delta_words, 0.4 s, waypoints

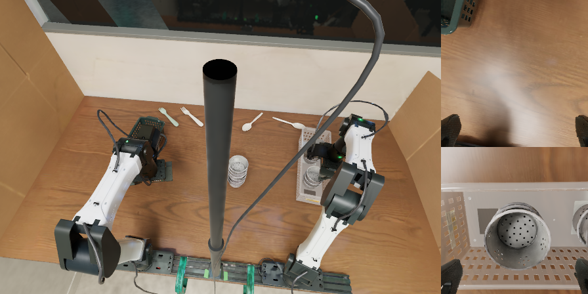R 396 792 445, -14 99 2, 22 2 98, 91. L -218 753 374, -3 99 16, 99 1 14, 92. Camera 930, 1 83 56, 100 -2 0

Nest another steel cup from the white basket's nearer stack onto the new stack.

R right 2 down 52 near 1 tipaway 0 open 1 L tipaway 0 open 1
